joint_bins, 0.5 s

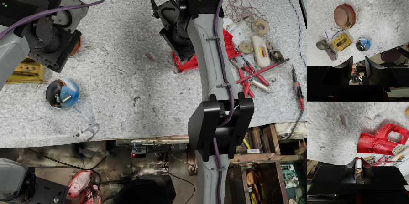R joints 24 140 139 -78 2 -29, 452 -56 94, 19 5 -98, 78 -61 12, 13. L joints 1 82 78 -65 -1 13, 285 243 177, 36 2 -93, -19 -98 -9, 40. Camera -2 -3 843, 37 -1 -93, 28 -95 13

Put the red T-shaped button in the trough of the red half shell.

110 136 132 156 123 110 30 128 128 128 128 128 128 117
